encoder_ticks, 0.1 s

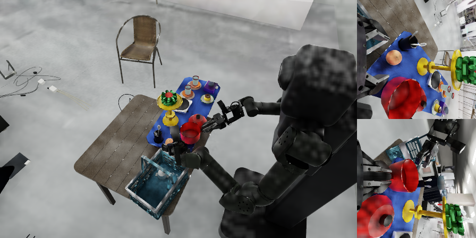R joints 17 -19 18 -119 -15 28 14, 402 -42 190, 70 63 -35, 63 -77 -12, 21. L joints -14 22 -17 -102 -9 49 -51, 531 142 203, 48 -57 -66, -78 -62 -3, 82. Camera 228 750 1192, 26 -60 -75, -92 -39 0
2239,1835,2258,694,1882,2370,2213,21,1894,2297,1859,886,1944,2601,1472,82

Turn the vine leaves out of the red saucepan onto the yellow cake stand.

2231,1826,2272,716,1875,2344,2203,0,1887,2302,1855,887,1969,2628,1488,82
